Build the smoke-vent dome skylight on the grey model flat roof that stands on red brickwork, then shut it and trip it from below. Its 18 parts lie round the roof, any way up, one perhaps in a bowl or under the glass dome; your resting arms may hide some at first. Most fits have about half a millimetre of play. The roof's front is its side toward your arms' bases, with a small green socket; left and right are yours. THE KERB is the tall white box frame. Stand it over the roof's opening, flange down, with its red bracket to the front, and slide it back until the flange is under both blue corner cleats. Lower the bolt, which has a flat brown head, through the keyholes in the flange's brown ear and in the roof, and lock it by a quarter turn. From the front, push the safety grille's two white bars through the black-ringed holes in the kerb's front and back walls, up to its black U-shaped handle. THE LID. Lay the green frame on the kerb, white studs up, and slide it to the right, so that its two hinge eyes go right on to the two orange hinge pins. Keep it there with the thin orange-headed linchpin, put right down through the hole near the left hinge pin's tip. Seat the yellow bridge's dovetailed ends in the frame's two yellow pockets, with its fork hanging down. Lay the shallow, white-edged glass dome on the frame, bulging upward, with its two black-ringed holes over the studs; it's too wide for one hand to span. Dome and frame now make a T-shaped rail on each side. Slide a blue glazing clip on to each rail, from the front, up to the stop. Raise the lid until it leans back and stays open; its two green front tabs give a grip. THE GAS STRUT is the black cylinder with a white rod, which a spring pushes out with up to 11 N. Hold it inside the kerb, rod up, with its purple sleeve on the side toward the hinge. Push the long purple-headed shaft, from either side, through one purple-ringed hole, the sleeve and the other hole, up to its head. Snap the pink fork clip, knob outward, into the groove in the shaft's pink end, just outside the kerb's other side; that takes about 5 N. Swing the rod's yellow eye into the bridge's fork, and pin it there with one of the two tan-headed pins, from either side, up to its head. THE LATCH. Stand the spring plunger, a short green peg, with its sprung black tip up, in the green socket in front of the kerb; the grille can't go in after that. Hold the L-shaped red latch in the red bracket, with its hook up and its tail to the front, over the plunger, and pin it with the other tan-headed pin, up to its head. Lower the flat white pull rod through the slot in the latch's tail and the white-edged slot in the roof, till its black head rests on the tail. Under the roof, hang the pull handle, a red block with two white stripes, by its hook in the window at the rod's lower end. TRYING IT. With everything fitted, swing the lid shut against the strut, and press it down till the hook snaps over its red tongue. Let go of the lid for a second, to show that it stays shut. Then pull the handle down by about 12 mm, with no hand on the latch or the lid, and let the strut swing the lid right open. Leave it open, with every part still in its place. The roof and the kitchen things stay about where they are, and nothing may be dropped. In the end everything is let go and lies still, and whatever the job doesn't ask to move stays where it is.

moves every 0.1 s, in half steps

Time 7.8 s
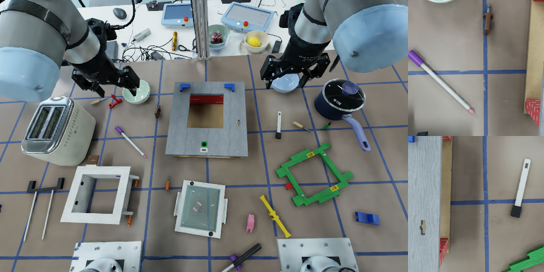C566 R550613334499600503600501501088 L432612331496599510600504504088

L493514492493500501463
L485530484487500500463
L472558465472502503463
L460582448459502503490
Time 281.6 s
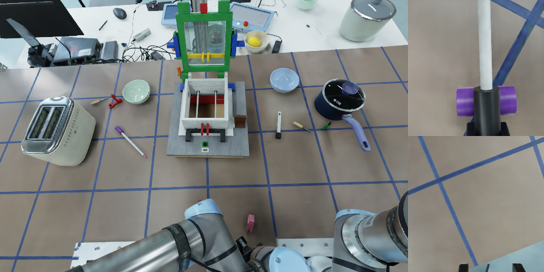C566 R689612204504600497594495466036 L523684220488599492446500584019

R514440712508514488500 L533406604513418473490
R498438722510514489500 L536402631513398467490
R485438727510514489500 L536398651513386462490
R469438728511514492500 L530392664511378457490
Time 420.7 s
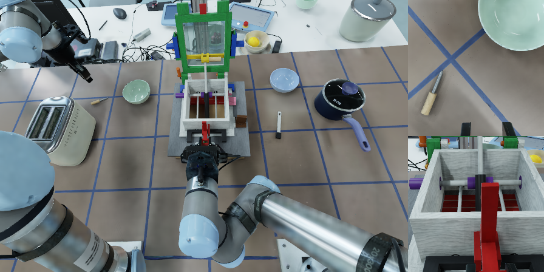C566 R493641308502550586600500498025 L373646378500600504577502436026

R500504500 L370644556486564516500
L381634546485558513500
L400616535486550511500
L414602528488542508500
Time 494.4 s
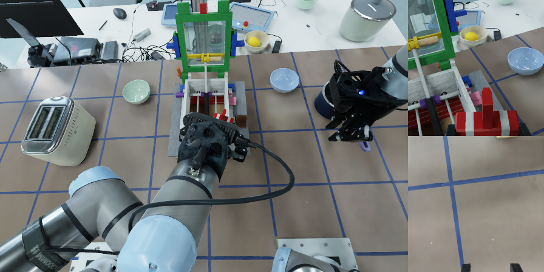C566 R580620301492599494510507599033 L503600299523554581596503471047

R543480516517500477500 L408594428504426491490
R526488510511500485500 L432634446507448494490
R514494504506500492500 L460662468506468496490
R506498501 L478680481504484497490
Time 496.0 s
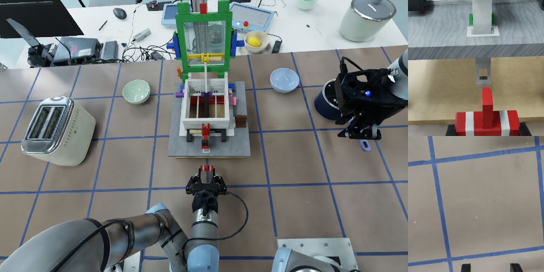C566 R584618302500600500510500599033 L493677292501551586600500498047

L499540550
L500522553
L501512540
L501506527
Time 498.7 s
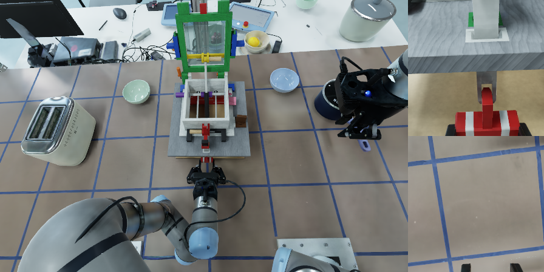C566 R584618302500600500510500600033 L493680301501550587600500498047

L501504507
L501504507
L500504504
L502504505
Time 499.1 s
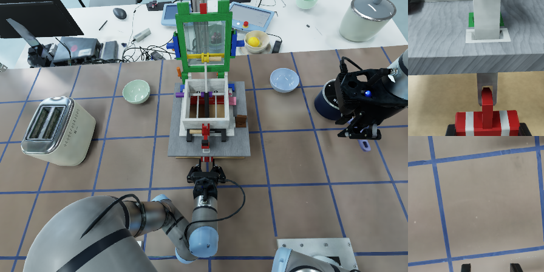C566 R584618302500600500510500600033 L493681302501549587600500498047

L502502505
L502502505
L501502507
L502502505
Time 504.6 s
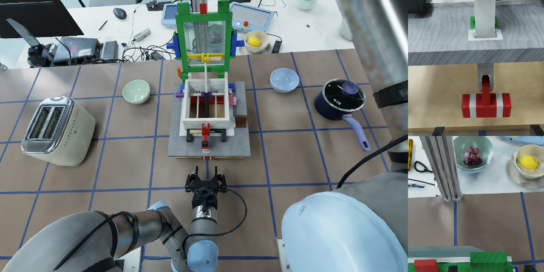C566 R509579387501587549600500498053 L492677294502549587600500498066

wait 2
R501514507
R502528514
R502544523
R504560530
R505558531
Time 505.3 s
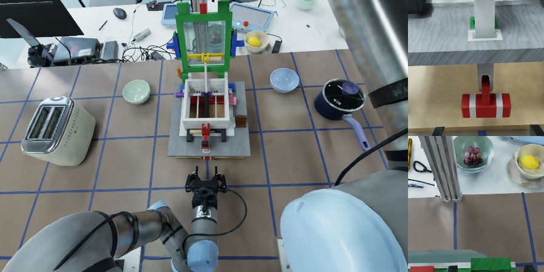C566 R509582389501587550600500498053 L493677294502549587600500498066

R504554529
R503540521
R504526515
R503516508
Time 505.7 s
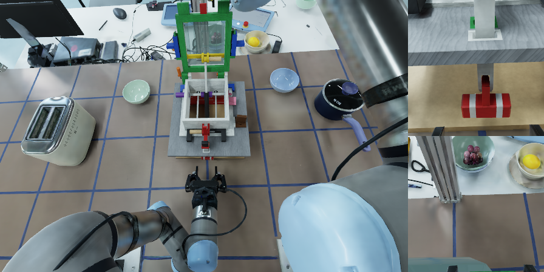C566 R509588392501587550600500498053 L493677294502549587600500498066

R502508505
R503506504
R503504504
R502504501
R502502501
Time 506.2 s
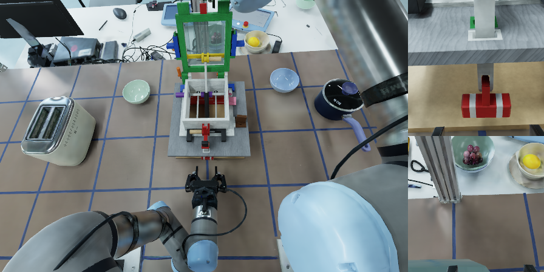C566 R510589392501587549600500498053 L492677294502549587600500498066

hold
hold
hold
R500498500500500500460
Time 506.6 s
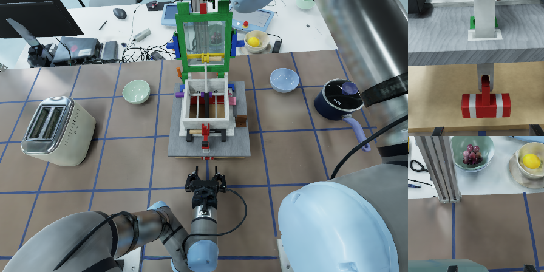C566 R510589392501587549600500498053 L492677294502549587600500498066

R501498498500500500460
R501498498500500500460
R500498500
R500498500500500500462
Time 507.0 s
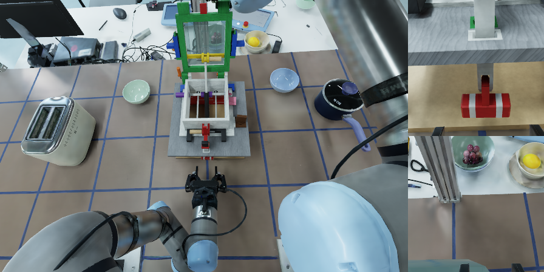C566 R510589392501587549600500498035 L492677294502549587600500498066

R501498498500500500466
R501498498500500500466
R501498498500500500466
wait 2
R499496493502502501490
R500494485
R498490471504502502490
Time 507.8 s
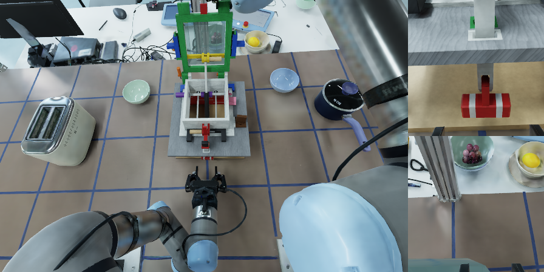C566 R510589392501587549600500498035 L492677294502549587600500498066

R497486459506500501490
R497486441506500501490
R496484428509500500490
R496486419509500500490
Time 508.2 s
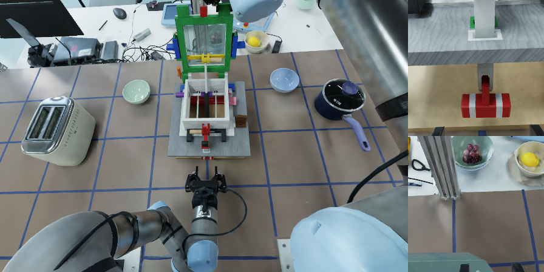C566 R510587385501586551600500498035 L492677294502549587600500498066

R497490412509500500490
R497494408509500500490
R496498405509500500490
R496502405511500501490
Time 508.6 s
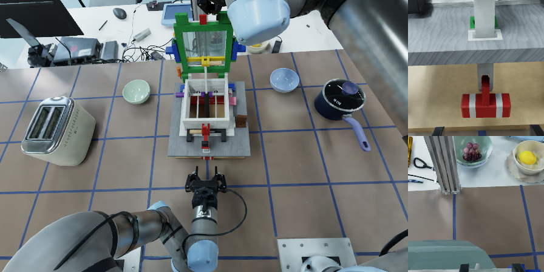C566 R510586374501584554600500498035 L492677294502549587600500498066

R496506405511500501490
R497512406511500501490
R497516408511500501490
R497522408509500500490
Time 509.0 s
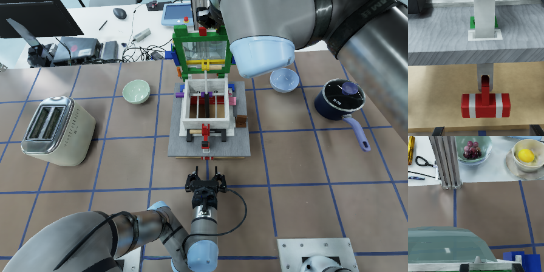C566 R509588363501582558600500498035 L492677294502549587600500498066

R496526410509500500490
R496530410509500500490
R497534412509500500490
R496540414509500500490
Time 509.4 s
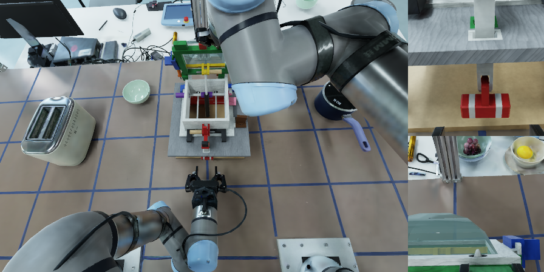C566 R509591353501580561600500498035 L492677294502549587600500498066

R496544414511500501490
R496548419511500501490
R495552421511500501490
R496556423509500500490
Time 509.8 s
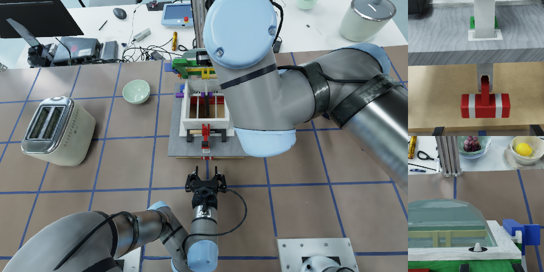C566 R509597343501577564600500498035 L492677294502549587600500498066

R497560426509500500490
R495566429509500500490
R496568432509500500490
R496572437509500500490
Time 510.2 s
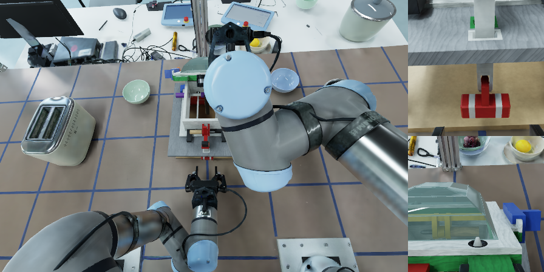C566 R509604334502574567600500498035 L492677294502549587600500498066

R496576438509500500490
R496578443509500500490
R497582446508500502490
R497584450508500502490
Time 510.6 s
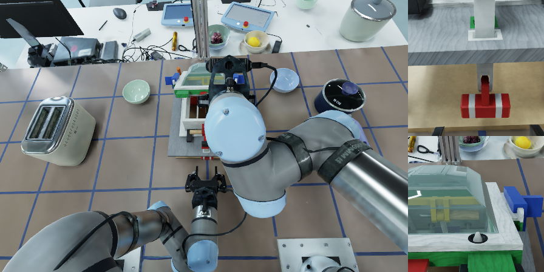C566 R508613327502572570600500498035 L492677294502549587600500498066

R497588454508500502490
R497590459509500500490
R497592463509500500490
R498590471509500500490
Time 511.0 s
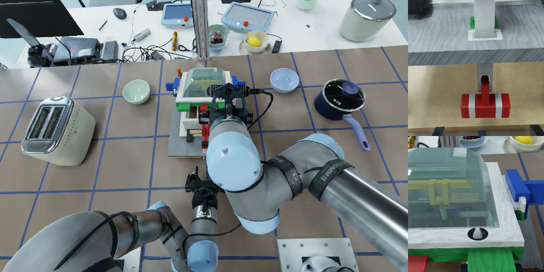C566 R508621323502569572600500498035 L492677294502549587600500498066

R498590475507500499490
R498580481507500499490
R499574484
R499560488
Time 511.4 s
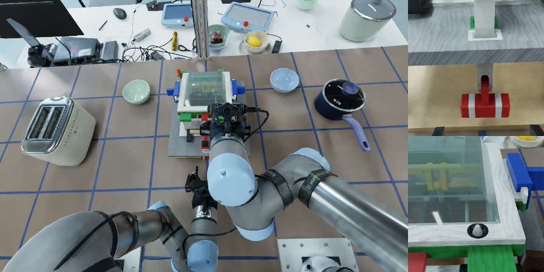C566 R508631320502567574600500498035 L492677294502549587600500498066

R499550493504500500490
R498534495
R499524497
R499514497
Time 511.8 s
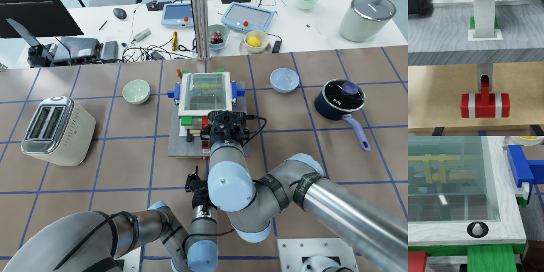C566 R508637319502566576600500498035 L492677294502549587600500498066

R498510499
R498506499
R498506499
R498504499
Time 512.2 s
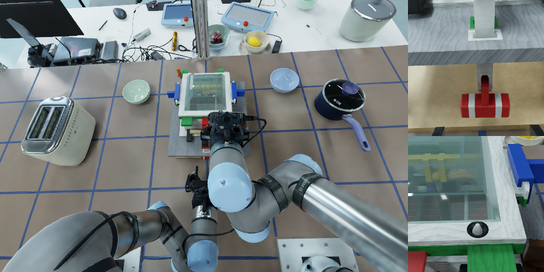C566 R508637319502565576600500498035 L492677294502549587600500498066

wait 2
R498502499
R498504499
R498506499
R498508499
R498508499
R498508499
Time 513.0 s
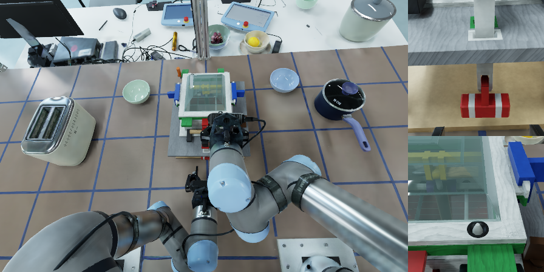C566 R508638319502565576600500498035 L492677294502549587600500498066

R498508499
R498508499
R501508498
R501508498
